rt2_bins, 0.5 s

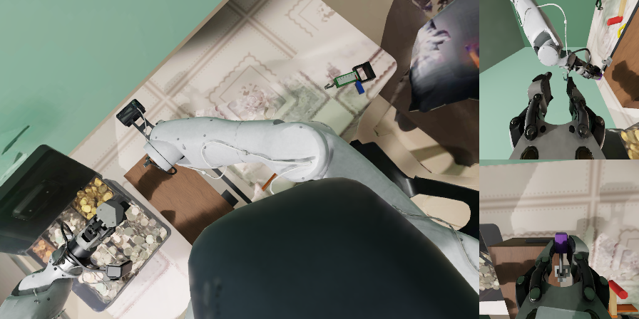R 481 170 104, 41 22 -89, 46 -89 0, 23. L 289 278 268, 46 -88 10, 5 -8 -100, 27. Camera 190 20 1054, 15 -5 -99, -32 -95 0

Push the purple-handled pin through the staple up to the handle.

0 119 123 128 128 127 128 255 128 128 128 128 128 128 200
